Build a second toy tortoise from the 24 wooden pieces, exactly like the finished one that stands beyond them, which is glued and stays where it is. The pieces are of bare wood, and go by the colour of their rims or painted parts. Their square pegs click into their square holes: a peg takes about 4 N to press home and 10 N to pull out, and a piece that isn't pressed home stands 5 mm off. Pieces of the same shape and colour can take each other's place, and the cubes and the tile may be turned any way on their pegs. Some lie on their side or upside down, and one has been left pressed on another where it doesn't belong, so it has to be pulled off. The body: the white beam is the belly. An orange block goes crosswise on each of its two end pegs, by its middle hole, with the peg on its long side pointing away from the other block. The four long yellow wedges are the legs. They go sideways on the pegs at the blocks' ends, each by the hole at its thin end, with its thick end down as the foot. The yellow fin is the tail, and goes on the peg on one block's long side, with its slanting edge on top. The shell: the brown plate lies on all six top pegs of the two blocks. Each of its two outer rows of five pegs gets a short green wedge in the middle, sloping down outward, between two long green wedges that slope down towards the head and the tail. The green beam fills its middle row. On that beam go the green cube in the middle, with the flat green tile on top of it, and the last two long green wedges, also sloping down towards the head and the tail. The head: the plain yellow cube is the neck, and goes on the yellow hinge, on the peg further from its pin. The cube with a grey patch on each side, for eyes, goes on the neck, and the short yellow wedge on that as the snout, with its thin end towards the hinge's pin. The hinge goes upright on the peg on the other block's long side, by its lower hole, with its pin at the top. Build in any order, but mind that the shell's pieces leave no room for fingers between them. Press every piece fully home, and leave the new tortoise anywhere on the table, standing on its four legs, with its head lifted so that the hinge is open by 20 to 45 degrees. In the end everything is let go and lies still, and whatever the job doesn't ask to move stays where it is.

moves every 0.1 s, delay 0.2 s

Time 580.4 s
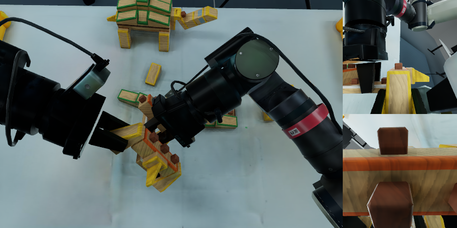C573 R487613270420540455560561448031e572582244 L482593267588538472502437422031e388564232

R495494501 L503508495
R495493501 L502507496500500502490
R494492501 L501506496501501503490
R494491502 L500505497500500501490
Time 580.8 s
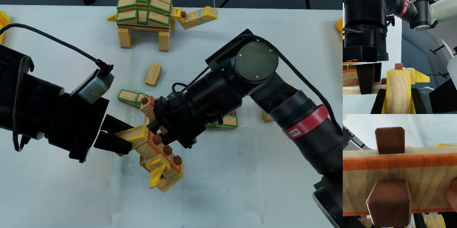C573 R488614269421541454561560448032e573582244 L483594266588539473503439421031e389565231

R493491502 L500505497498499498490
R493491502 L497500500497500498490
R493491502 L494495502498502500490
R494491502 L493493503499502501490
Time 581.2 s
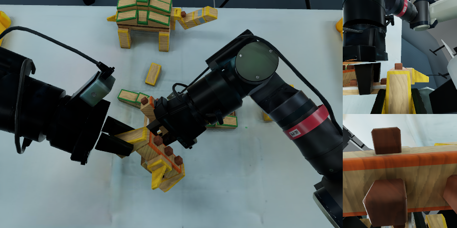C573 R488614269421541454561560448032e573582244 L483595265589538473503438421031e389565231

R496494502 L494493504498501500490
R498497501 L496497502
L498499501
hold
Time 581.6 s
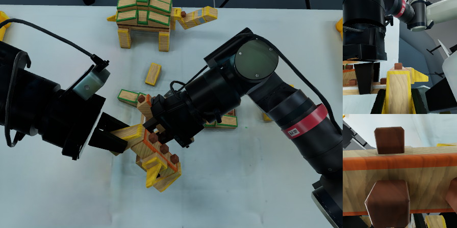C573 R486612270420539455559561448032e572582244 L481592266588537470501436423031e388564232

hold
L499500500500500501517
L499500500500500501517
L499500500501500500515
R502503499
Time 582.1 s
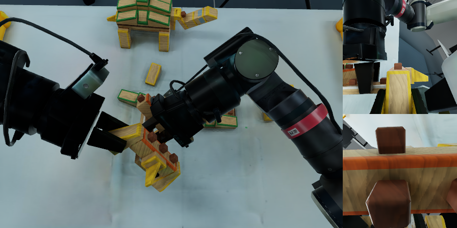C573 R486611270419538455559562448032e572582244 L481592266588537470501436423038e388564232

R502503499
R502502499
R501502499
R501502499 L493495505
L485490508
L482493520501496506500
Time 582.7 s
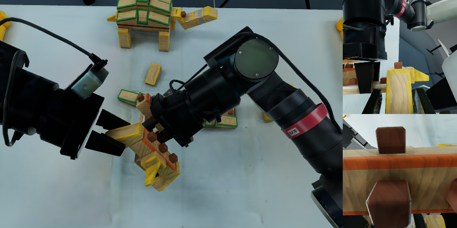C573 R486611270419538455559562448032e572582244 L480592266588537470501436423047e388563232

L484497528501492511500
R512497500 L496513540503486519500
R523493500 L506528548504481526500
R541492501 L511537545505482524500
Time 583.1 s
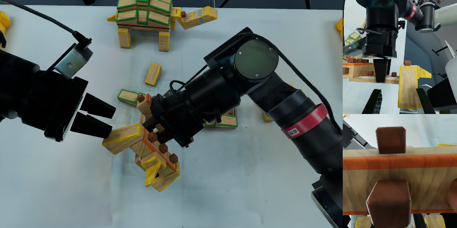C573 R487611270420539455559562448032e573582243 L475591276585548479516437424047e386558235

R553495501 L511541544506484520500e519510526
R553501502 L512545542505484519500e527519526
R546503501 L514544543505483518500
R532505501 L514545542505484518500
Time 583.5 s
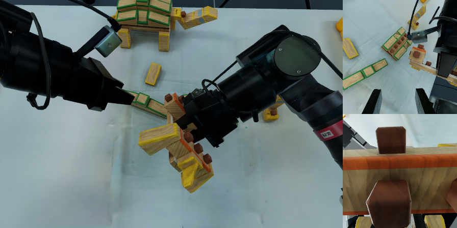C573 R504610269420539455559562448032e583580240 L478607295566575504556455430047e391558246

R522506501 L514546540505484518500
R509502500 L513546536505484516500
R503500500e508493503 L512546532506485515500
Re508492505 L510541524505487513500
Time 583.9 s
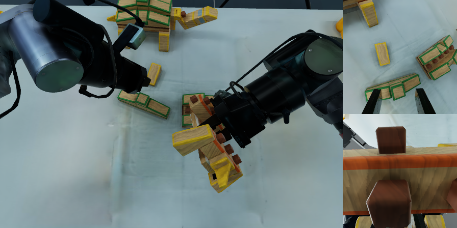C573 R516612269420539455559562448032e589578238 L482626313540588525581478446047e406566255

L510534518504489510500
R499499501 L507523513503493507500
R499498501 L505516508502496505500
L503508504501498502500e512506499
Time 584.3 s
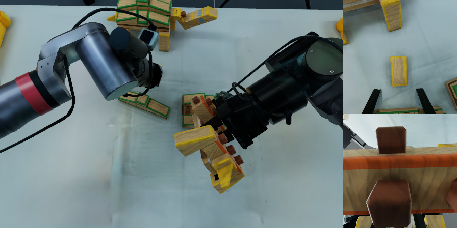C573 R517612269420539455559561447032e591576238 L484641323519591538592497461047e422573259

L503503500e506505497
hold
hold
hold
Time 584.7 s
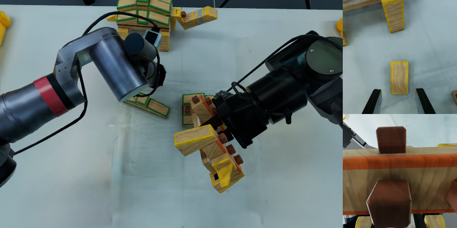C573 R516612269420539455559562448032e591576238 L485644325516590540593500464047e427575259

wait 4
L500508501
L501515502
L502521502
L503523503
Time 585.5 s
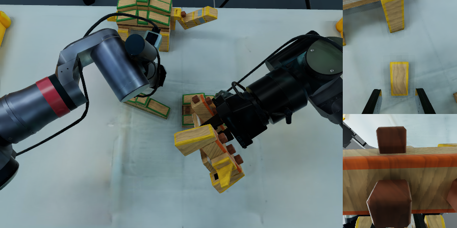C573 R516612269420539455559562448032e591576238 L485646325516590540593500464047e428576259

L502518502
L502512502
L502505502
hold
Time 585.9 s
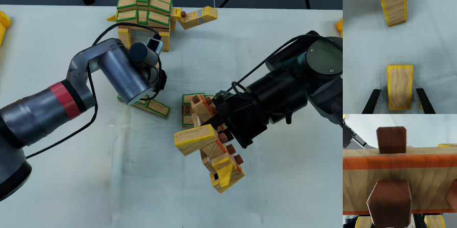C573 R516612269420539455559562448032e591576238 L486654326515591539593500464047e432577258

hold
hold
hold
L501500500500499500460
L500500500500499500460
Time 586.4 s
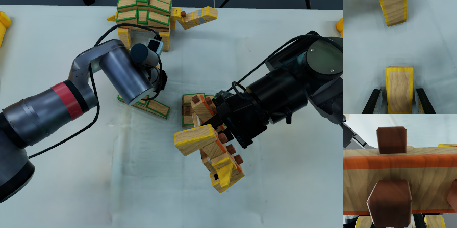C573 R516612269420539455559562448032e591576238 L486655327515591539593500464047e433577258

L500500500500500500466
L499500500500500500469
L499500500500500500469
L499500500500500500469
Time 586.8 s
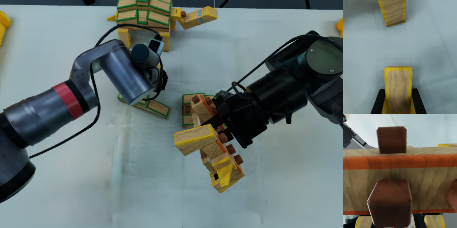C573 R516612269420539455559562448032e591576238 L486655326515591539593500464031e433577259

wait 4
L500490500
L500480500
L501469500498494496490
L502462501496488491490
L503458500493480484490
